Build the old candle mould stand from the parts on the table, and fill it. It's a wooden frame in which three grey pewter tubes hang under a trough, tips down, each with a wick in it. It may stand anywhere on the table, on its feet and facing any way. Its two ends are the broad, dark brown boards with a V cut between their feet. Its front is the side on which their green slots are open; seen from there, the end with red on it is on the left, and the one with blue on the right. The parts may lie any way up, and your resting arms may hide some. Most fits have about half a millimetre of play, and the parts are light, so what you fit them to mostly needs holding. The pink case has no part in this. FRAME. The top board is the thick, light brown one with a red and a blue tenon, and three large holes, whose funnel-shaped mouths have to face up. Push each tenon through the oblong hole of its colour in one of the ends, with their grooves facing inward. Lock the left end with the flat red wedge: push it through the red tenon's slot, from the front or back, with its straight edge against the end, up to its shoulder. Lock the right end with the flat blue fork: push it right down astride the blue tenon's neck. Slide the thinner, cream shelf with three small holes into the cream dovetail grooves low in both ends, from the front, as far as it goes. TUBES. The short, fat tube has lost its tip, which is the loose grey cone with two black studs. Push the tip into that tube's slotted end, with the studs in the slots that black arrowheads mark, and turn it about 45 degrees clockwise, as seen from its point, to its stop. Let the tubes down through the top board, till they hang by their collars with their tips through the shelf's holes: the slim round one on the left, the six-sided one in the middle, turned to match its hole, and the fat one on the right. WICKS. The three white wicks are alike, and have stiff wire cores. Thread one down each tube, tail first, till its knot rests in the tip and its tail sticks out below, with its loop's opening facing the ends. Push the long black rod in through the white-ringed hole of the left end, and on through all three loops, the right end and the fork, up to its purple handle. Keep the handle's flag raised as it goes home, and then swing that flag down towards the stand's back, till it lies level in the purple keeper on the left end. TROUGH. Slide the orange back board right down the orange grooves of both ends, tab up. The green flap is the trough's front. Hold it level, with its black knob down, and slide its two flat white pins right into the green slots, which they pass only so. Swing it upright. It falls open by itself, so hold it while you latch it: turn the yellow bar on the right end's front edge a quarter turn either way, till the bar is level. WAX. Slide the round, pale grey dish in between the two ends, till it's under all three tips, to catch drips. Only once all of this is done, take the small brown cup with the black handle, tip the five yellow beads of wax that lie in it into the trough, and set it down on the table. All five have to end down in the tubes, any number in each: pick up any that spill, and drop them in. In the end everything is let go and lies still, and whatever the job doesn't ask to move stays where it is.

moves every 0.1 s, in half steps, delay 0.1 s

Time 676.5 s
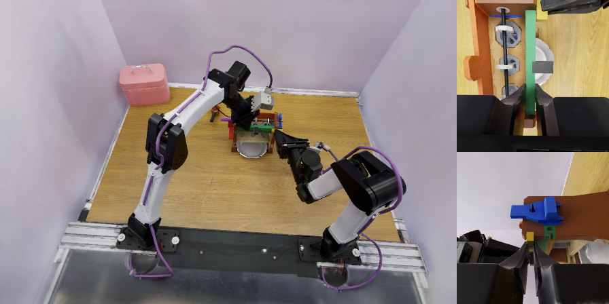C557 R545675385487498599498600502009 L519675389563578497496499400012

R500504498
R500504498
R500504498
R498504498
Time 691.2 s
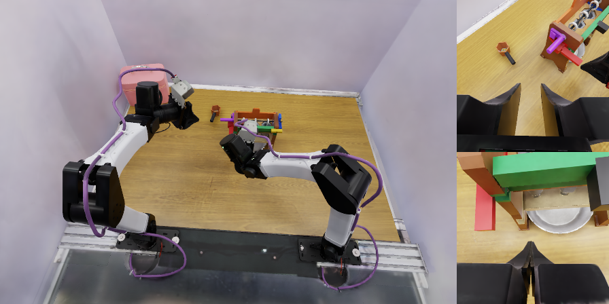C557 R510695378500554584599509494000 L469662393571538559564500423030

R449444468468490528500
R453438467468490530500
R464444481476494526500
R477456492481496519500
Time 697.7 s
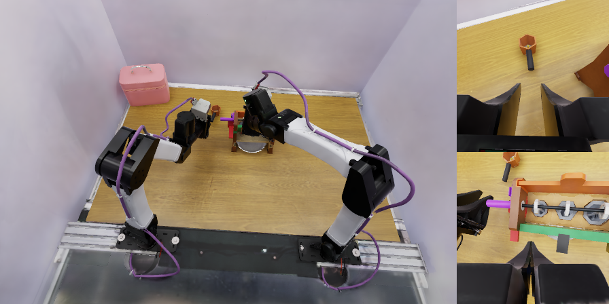C557 R515668387477566572596526507000 L476691409534528590593506464030

R534428469504470498500 L509516545515480483500
R544426467504468498500 L516528557515482483500
R534436469504474500500 L520518549513488487500
R538436471506470500530 L519488537513492487500
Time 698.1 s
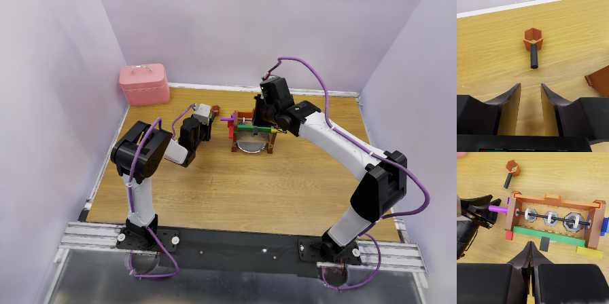C557 R523659388473563573596524515000 L476699412526526593596504472030

R542442469508466497530 L518464525515494487500
R554442470510462495525 L520460521515496487500
R540452471508468495500 L517468517511498489500
R540462469510462495500 L517472515509498489500
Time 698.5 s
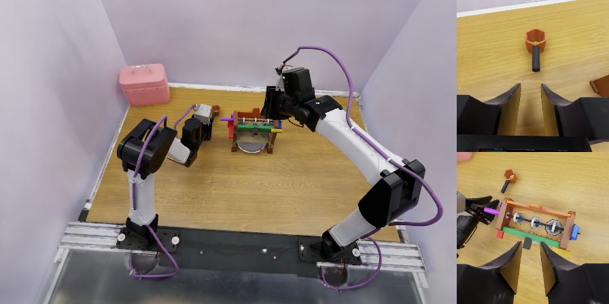C557 R533651390468559574595521524029 L476699414524524594597503474030

R540476469510456495500 L515478513507500491500
R552482472512454493500 L509490507504500496500
R562502475514454493500 L504502502
R554522474514450495500 L500510500
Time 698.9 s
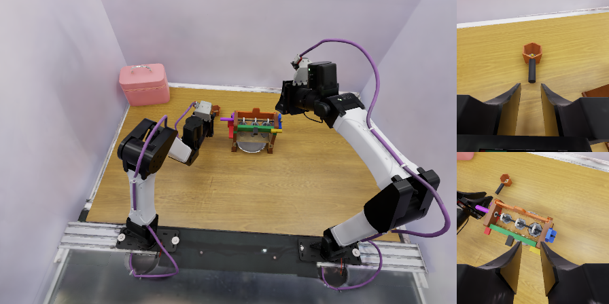C557 R545646392463555575592516535029 L478695416525518595597500475030

R544536477514446497500 L500512498
R541540479516448499500 L500508498
R537536479520448501500
R526534478522450502500
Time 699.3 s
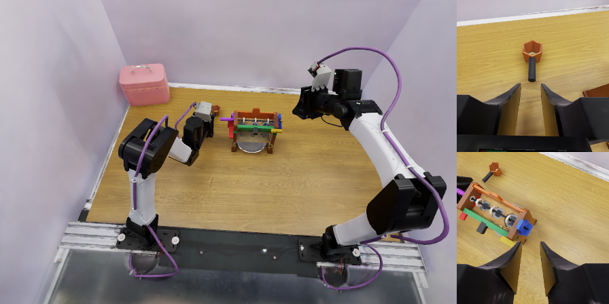C557 R558651393456554572588511546029 L478696416525519595597500475030

R508520475520456505500
R500514474521460507500
R494510470519462507500
R496512468517466507500
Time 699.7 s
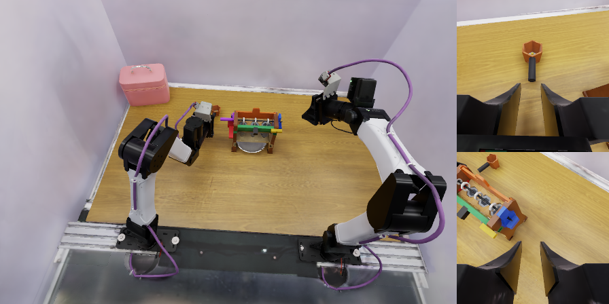C557 R568658393447548570581505558029 L478696416525519595597500475030

R494510468515470507500
R486506469513472507500
R480504469511474509500
R480504469509476509500
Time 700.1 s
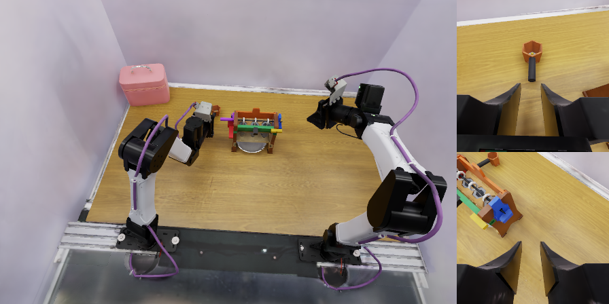C557 R573660393443544569578501563029 L478696416525519595597500475030

R482506469507478510500
R482506469507478508500
R480506469505478508500
R474506470503480508500
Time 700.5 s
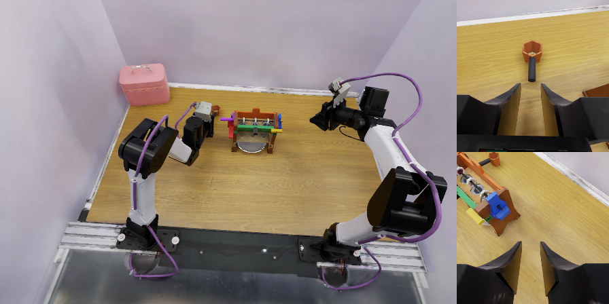C557 R575661392441541570576498566029 L478696416525519595597500475030

R470506470501482510500
R466508470499482510500
R468506470497484510500
R468504472497484508500
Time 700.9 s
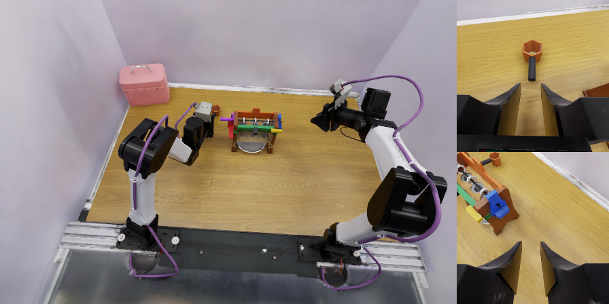C557 R576661392440539569574496567029 L478696416525519595597500475030

R468504472497486508500
R470504474497488508500
R476502478496490506500
R485494485498494504500
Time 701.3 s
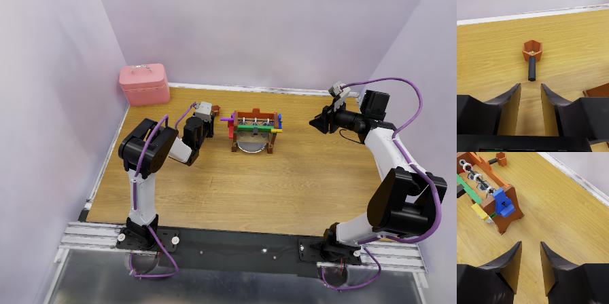C557 R574662390436539567572498570029 L478696416525519595597500475030

R489494493
R494500494
R496502498
R498504498
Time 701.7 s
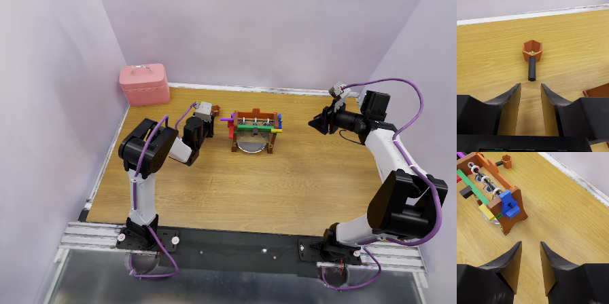C557 R573661389434537566570499571029 L478696416525519595597500475030

hold
hold
hold
hold
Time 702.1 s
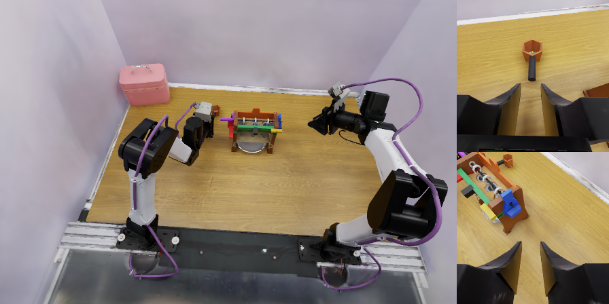C557 R572661388434538565570500571029 L478696416525519595597500475030

L501506512
L502514524502498500500
L504522534
L505532540
L505530538
L505518536
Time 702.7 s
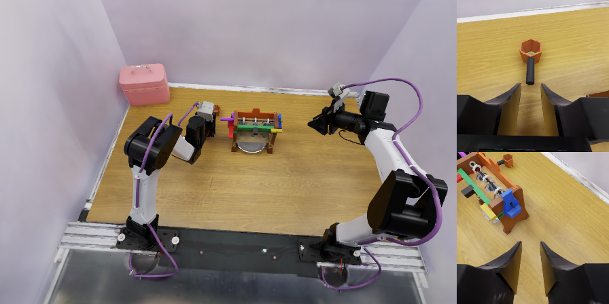C557 R572661388434538565570500571029 L480700420525521595597500475030

L502508528
L500504524
L498506522
L498506524
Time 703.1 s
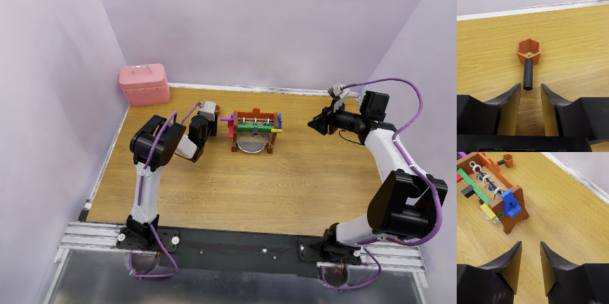C557 R572661388434538565570500571029 L481703423525521595597501475030

L496508524
L496506524
L493502521
L491500519
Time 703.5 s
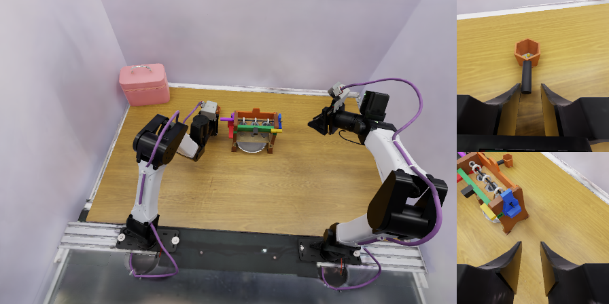C557 R572661389434538565570500571029 L482704425525521595597501475030

L491498517
L489498515
L489498513
L489498513
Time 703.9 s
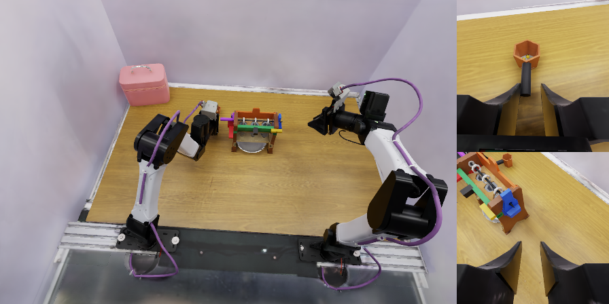C557 R572661389434538565570500571029 L483705425525521595597500475030

L489498513
L491498511
L492498507504500498470
L498496502502500500470
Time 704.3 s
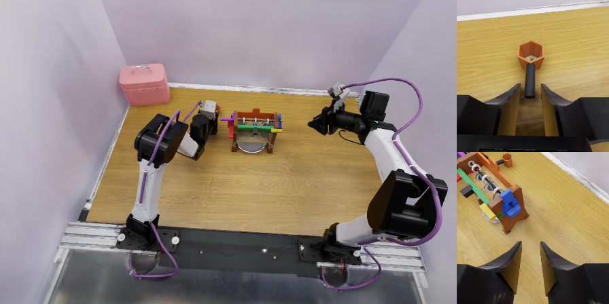C557 R572661389434538565570500571029 L481705427524520595597500476025

L502496502502502500481
L502498500500500500488
L502498500500500500488
L502498500500500500488
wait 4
L504472500
L506448498
L500428468
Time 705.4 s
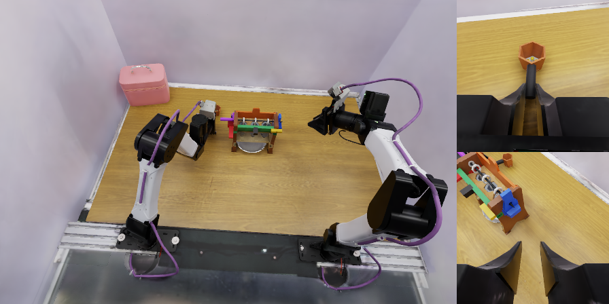C557 R572661389434538565570500571029 L481705427524519595597500475014

L491408438
L478382425508498495490
L474378426512496493490
L472374452513492491490
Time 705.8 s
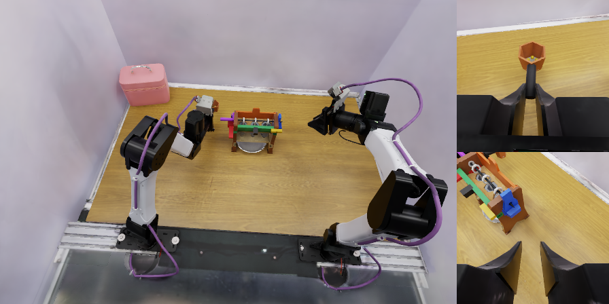C557 R572661389434538565570500571029 L480693422525517595597500475014

L468374472515488491490
L471374484513486489490
L473374488511486489490
L499372484509492489490
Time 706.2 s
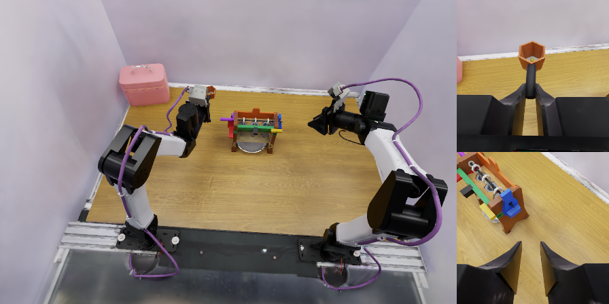C557 R572661389434538565570500571029 L477668418523503597597497478014

L521364480509498489490
L556382466500506494490
L589408455492514501490
L599450451484518505490
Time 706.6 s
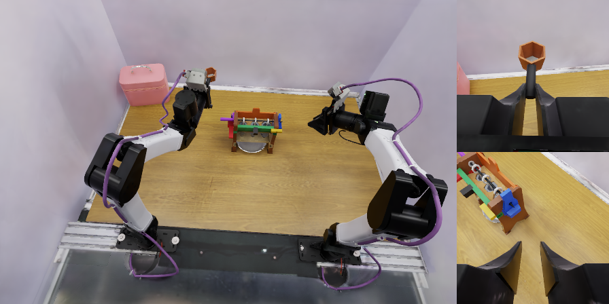C557 R572661389434538565570500571029 L481646416523493597597495477014

L591486451479518510490
L577510454475516514490
L546514467479508512490
L549510462483510511490
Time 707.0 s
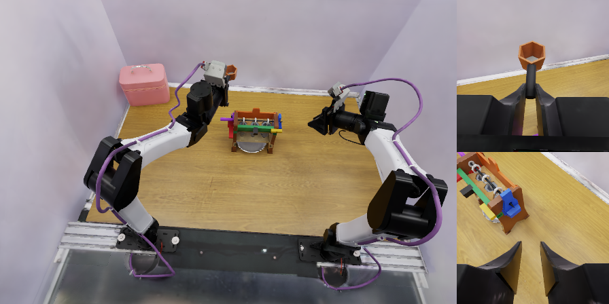C557 R572661389434538565570500571029 L495641411534498594594496466014

L555512458483512511490
L571512451483516513490
L555510460487512511490
L553516460485512513490
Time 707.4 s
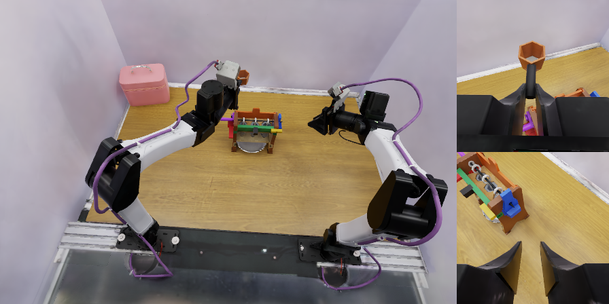C557 R572661389434538565570500571029 L507639404542506590591498458014

L553530458483512517490
L568534449481516519490
L555532456485512517490
L553536452485512517490
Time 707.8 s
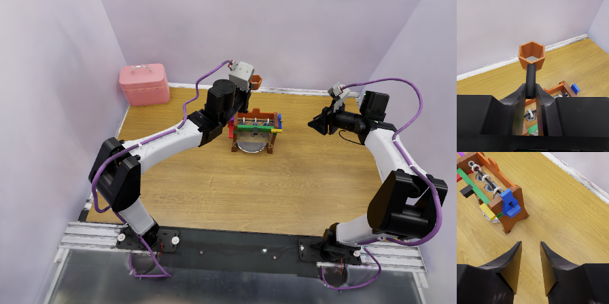C557 R572661389434538565570500571029 L516639398549511586587500450014

L548536450485512519490
L560534441486516521490
L547528452489512517490
L546532446489512517490
